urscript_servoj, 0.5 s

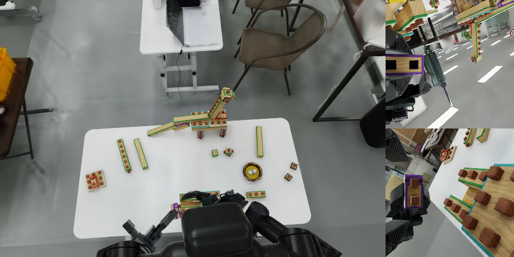R joints 3 -35 42 -118 -156 -3 -46, 239 76 218, 4 84 -54, -89 -21 -39, 89. L joints 3 44 -70 -75 110 -26 -73, 238 118 195, 62 -74 28, -41 0 91, 31. Camera 7 38 1464, 45 -2 -89, -7 -100 -1
servoj([0.0575, -0.6047, 0.7327, -2.0644, -2.7259, -0.0506, -0.8079]) # right
rq_move(36) # right
servoj([0.0511, 0.7610, -1.2148, -1.3142, 1.9211, -0.4454, -1.2819]) # left
rq_move(178) # left

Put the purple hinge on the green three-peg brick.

servoj([0.0317, -0.5450, 0.7752, -1.9957, -2.6905, -0.0406, -0.7863]) # right
rq_move(35) # right
servoj([0.0514, 0.7609, -1.2146, -1.3142, 1.9212, -0.4463, -1.2820]) # left
rq_move(255) # left
